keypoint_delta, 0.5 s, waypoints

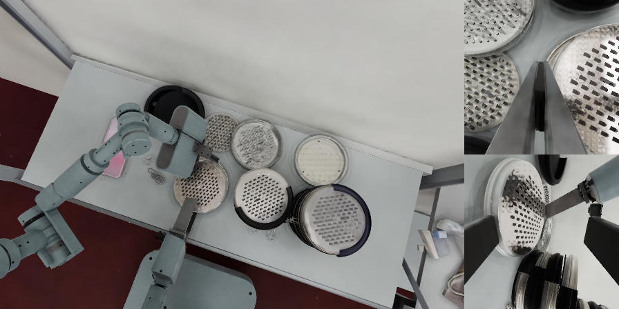R -105 841 14, 30 32 90, 11 -95 30, 88. L -51 871 154, 48 87 -14, -31 2 -95, 0. Camera 914, 0 98 19, 100 0 0

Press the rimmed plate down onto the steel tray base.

R500499506501499501501499500 L501500507498500494499501494
